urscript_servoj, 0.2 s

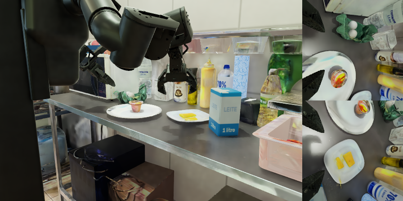R joints 27 -53 -27 -144 -46 72 18, 350 -297 128, 48 32 -82, 60 -80 4, 95. L joints 17 14 0 -155 75 86 61, 319 127 125, 67 -14 -73, -21 -98 0, 95. Camera -396 -883 327, 69 69 -22, 71 -71 0
servoj([0.4658, -0.9239, -0.4667, -2.5207, -0.8082, 1.2596, 0.3076]) # right
rq_move(0) # right
servoj([0.3000, 0.2496, -0.0045, -2.7034, 1.3029, 1.4976, 1.0647]) # left
rq_move(0) # left

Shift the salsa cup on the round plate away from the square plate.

servoj([0.0922, -1.1532, -0.0724, -2.3362, -0.8522, 1.2356, 0.3219]) # right
servoj([-0.2106, 0.6473, -0.5487, -2.3939, 1.9166, 0.9634, 1.5864]) # left
